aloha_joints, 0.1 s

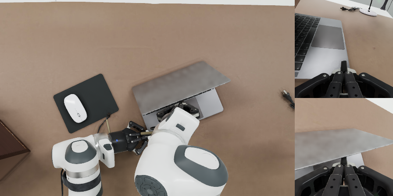R joints -34 4 77 -122 -53 123 63, 511 -100 172, 54 -31 -78, 8 -91 42, 0. L joints -45 13 9 -142 -123 124 145, 409 -12 24, 18 -92 -35, -95 -26 19, 0. Camera 454 20 879, 11 -2 -99, -1 -100 1
[-0.780, 0.231, 0.154, -2.471, -2.144, 2.165, 2.523, 0.00, -0.589, 0.075, 1.339, -2.124, -0.919, 2.145, 1.096, 0.00]

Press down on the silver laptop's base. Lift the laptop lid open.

[-0.785, 0.268, 0.154, -2.458, -2.137, 2.180, 2.581, 0.00, -0.520, 0.203, 1.315, -2.032, -0.967, 2.034, 1.040, 0.00]
